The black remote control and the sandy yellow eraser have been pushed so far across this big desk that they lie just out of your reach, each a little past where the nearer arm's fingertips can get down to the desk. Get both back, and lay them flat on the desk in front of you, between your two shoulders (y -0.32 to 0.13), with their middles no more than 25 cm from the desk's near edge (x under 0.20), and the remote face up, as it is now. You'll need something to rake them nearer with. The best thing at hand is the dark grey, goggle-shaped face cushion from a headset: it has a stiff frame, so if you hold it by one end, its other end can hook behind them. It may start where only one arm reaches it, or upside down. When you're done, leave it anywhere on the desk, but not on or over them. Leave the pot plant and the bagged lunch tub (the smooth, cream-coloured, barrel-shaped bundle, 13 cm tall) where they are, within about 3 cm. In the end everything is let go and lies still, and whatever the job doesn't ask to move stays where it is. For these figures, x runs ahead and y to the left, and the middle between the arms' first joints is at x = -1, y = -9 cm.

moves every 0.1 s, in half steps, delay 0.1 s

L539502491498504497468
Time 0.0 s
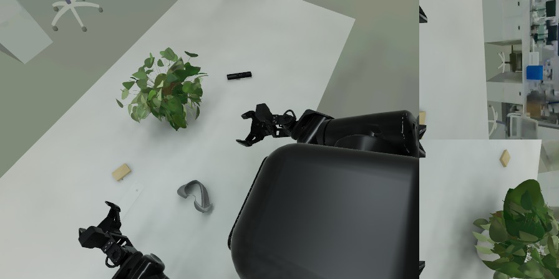C567 R524690345420556520524500597108e627632275 L392692265426528561563499578108e506658181

L577504484496508493468
L623512475492516491475e558488407
L648514474491520489492e562476390
L657522478491522489500
L656524483493520488500
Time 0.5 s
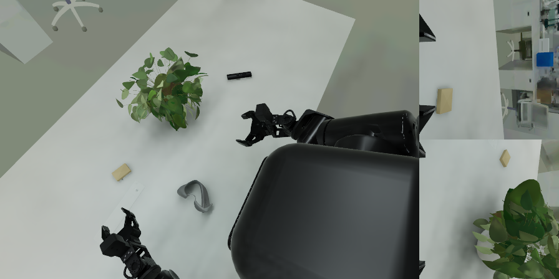C567 R524690345420556520524500597108e627632275 L420694260436536568572499569076e516654166

L650530485493520488500
L646532487493522488500e549460433
L640534492496522489500e538462442
L636536497497522490500
L632542502497522490500
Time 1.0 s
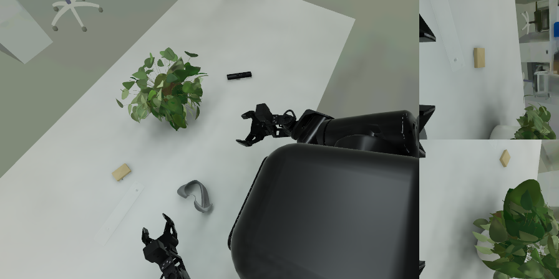C567 R524690345420556520524500597108e627632275 L454701257452545576583495555075e529647152

L627546505497524488500
L623550510498524489500
L618552513499522491500
L615558517501522490500
L608560521501522490500
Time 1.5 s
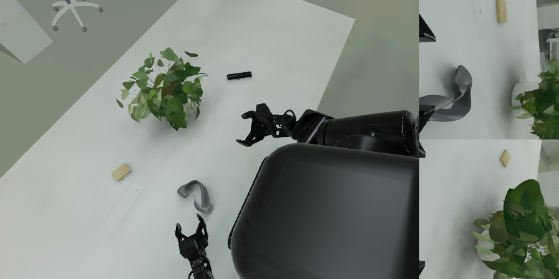C567 R524690345420556520524500597108e627632275 L483713260472548583592489537075e533643148

L585550521500518493500
L561536519501514495500
L531520512501508497500
L510508505
hold
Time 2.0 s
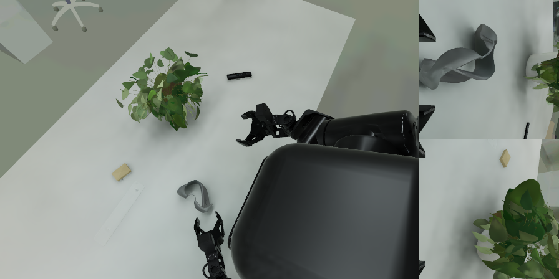C567 R524690345420556520524500597108e627632275 L496721263482549585595485528075e533646152

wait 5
L497512511509498495500
L496526524515496491500
L493538535515496491500
L491538543514498492500
L488532547507498496500
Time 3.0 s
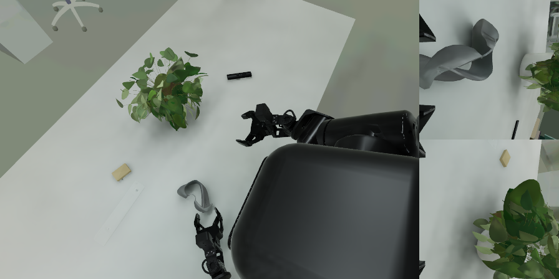C567 R524690345420556520524500597108e627632275 L496727270484540590593476527075e532650159

L488526547
L490516538e468518529
L491512528e466512518
L497508514499502503460
L500502504500502500460
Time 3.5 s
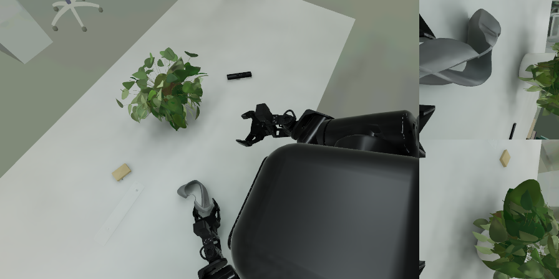C567 R524690345420556520524500597108e627632275 L494731278483539590593476528065e527654167

L500502500500500500460
L499502498500500500460
L499502498500500500460
L499502498500500500460
L499502498500500500460
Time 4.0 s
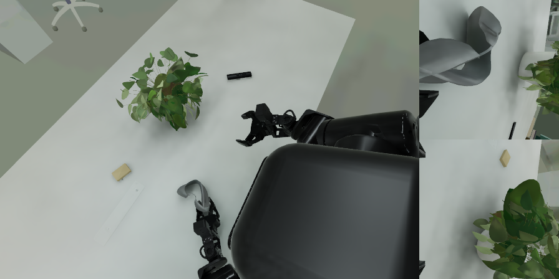C567 R524690345420556520524500597108e627632275 L494731278484539591593476527042e527654167

hold
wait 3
L499478498
L499454498
L460438496493490500490
L422438491483480499490
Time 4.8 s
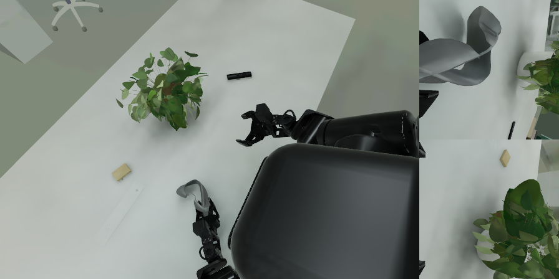C567 R524690345420556520524500597108e627632275 L492726277482543589592476530042e526653164

L382440487478472499490
L368448486477470497490e468504498
L358452485476468496490e456512517
L355450487476468496490
L381454492482474497490
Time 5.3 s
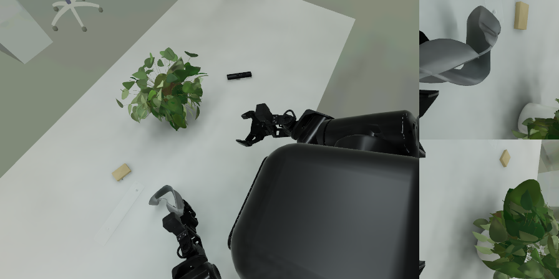C567 R524690345420556520524500597108e627632275 L461717272464564568579482559041e521653163

L407460497489482497490
L452478501496490498490
L477484505
L498494504e492498495
L498496501e491498494
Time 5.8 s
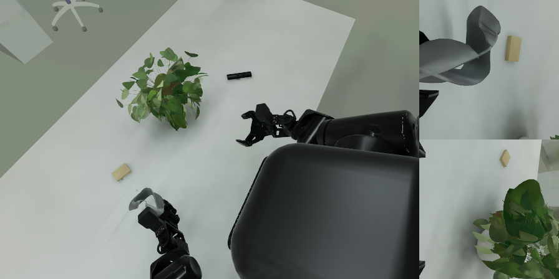C567 R524690345420556520524500597108e627632275 L449712271460568561573483566041e516656169

L498496501
L500496504
L502496503
hold
hold
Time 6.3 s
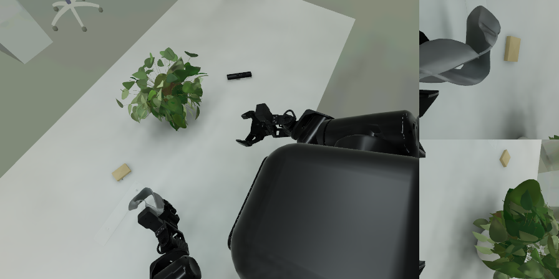C567 R524690345420556520524500597108e627632275 L449712272460568561573484566041e515656170

hold
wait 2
L478502522
L459506544
L432504574
L419506586e414504582
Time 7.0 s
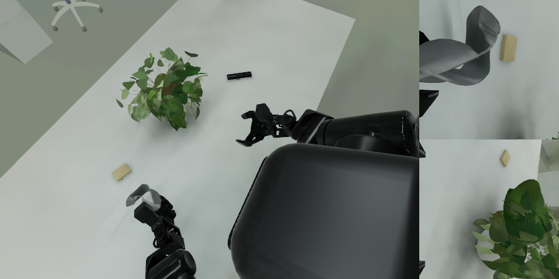C567 R524690345420556520524500597108e627632275 L442714279460568561573484566041e509657178

L411502596503502501490e404494588
L407504594
L411504596
L411504596
L411504593e411446605
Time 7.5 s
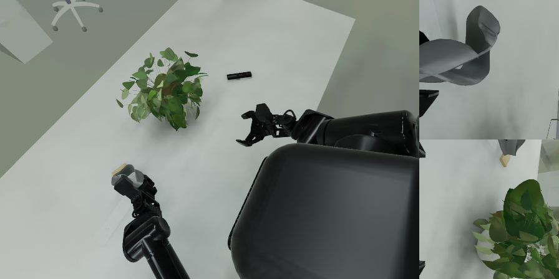C567 R524690345420556520524500597108e627632275 L421716302460567562573483566041e490653200

L412504590502500499490e411428612
L437522554
L472538526
L497548502
L499536498
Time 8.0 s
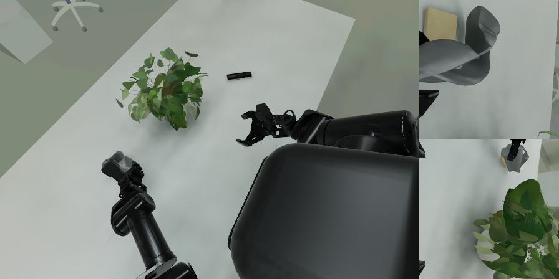C567 R524690345420556520524500597108e627632275 L410723314461567563573481566041e477643218

L511516487
L524506469496504505490
L545504452
L560504445
L564504440e517532396
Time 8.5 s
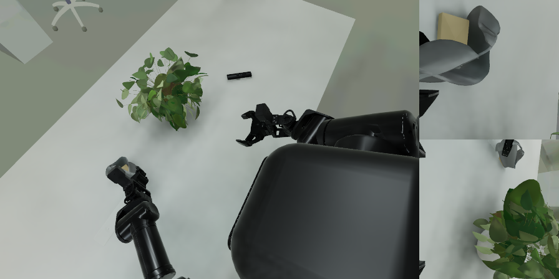C567 R524690345420556520524500597108e627632275 L416724306460567563574483565041e477646207

L562502439e515522405
L562504439
L564504440
L564504440
L562504439
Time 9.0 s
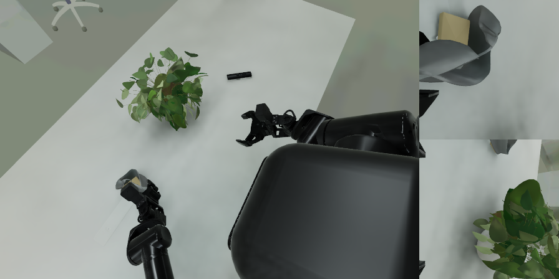C567 R524690345420556520524500597108e627632275 L430724291460567563574483565040e483651184

L559502439
L558502437
L559504439
L561504438
L549502449
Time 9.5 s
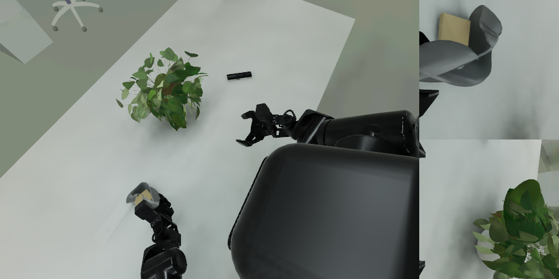C567 R524690345420556520524500597108e627632275 L444724276460567563574483565040e489651169

L537502461
L508496490
L487494510
L477464521
L477440521
